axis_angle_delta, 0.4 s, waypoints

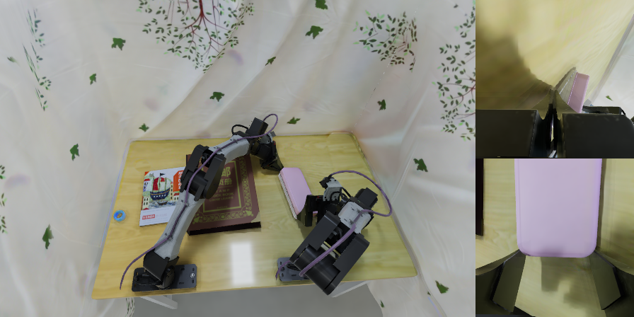R 169 -263 34, 60 40 -69, 17 -91 -38, 81. L 377 -203 14, -7 -76 -64, -4 -64 77, 0. Camera -169 -17 908, 56 -1 -83, -6 -100 -3

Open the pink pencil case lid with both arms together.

right position: 0.8 0.2 2.3; rotation: 0.99 -0.11 0.00 12.9; gripper: 8.0
left position: -0.2 0.3 -0.3; rotation: 0.82 0.58 0.00 1.2
